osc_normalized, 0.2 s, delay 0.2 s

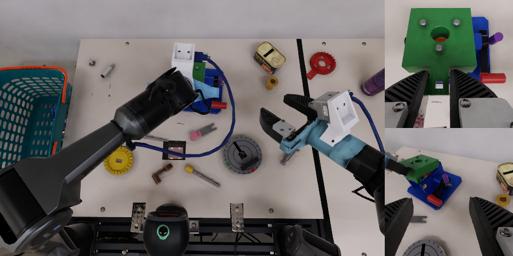R 309 -217 193, 70 55 -44, 52 -83 -20, 68. L 385 -4 131, 47 -5 -88, -9 -100 0, 22. Camera 109 -27 685, 29 1 -96, 1 -100 -1

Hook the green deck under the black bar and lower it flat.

[0.000, 0.000, 0.000, 0.000, 0.000, 0.000, -0.47, -0.014, -0.001, -0.023, 0.002, -0.058, 0.000, 1.00]
